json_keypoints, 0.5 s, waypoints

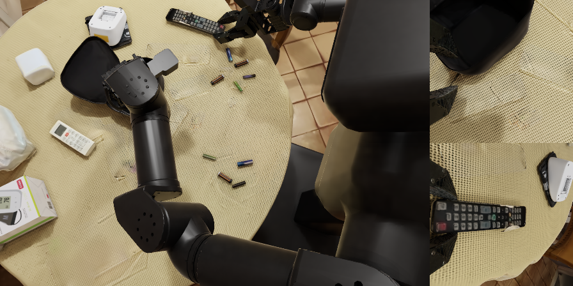R 417 -410 16, 77 2 -64, 3 -100 0, 49. L 495 -23 104, 6 -3 -100, -86 50 -7, 42. Camera 193 195 955, 9 -23 -97, -93 -36 0
{"right": {"points": [325.2, -412.1, 92.7, 416.2, -375.6, 15.5, 418.1, -444.1, 15.8]}, "left": {"points": [487.2, -19.0, 223.8, 468.1, -7.6, 101.9, 521.6, -38.4, 106.4]}}

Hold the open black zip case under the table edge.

{"right": {"points": [325.2, -412.1, 92.8, 416.8, -397.5, 15.6, 417.5, -422.3, 15.7]}, "left": {"points": [498.1, -21.3, 170.4, 476.9, -7.3, 49.8, 524.6, -36.9, 51.0]}}
